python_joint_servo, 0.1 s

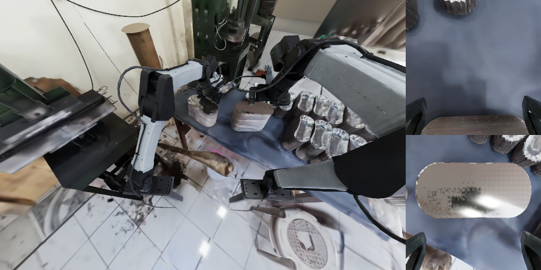R joints 7 80 78 -66 5 9, 312 -231 204, 39 -3 -92, -5 -100 1, 98. L joints -29 134 122 -53 4 9, 484 -18 89, 33 -26 -91, -62 -79 0, 97. Camera -84 4 545, 55 4 -83, 4 -100 -2
right.servo_j([0.131, 1.397, 1.369, -1.149, 0.079, 0.161])
right.gripper.move(0.098)
left.servo_j([-0.500, 2.346, 2.134, -0.928, 0.067, 0.150])
left.gripper.move(0.097)

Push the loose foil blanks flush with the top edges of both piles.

left.servo_j([-0.492, 2.279, 2.059, -0.912, 0.093, 0.165])
left.gripper.move(0.098)
